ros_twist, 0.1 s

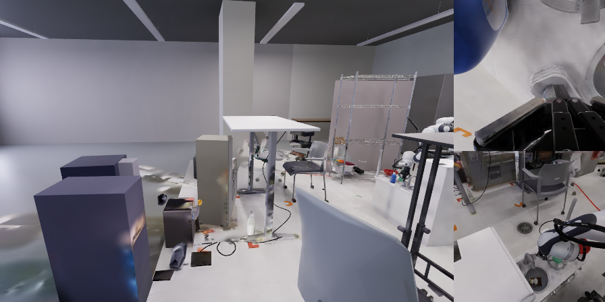R 668 107 62, 25 30 -92, -86 51 -6, 0. Camera 2762 2234 971, -4 -97 -24, -100 5 0

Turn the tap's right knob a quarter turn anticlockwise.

twist: {linear: {x: 0.043, y: -0.006, z: 0.001}, angular: {x: 0.00, y: 0.00, z: 0.00}}
gripper: {position: 0.000}
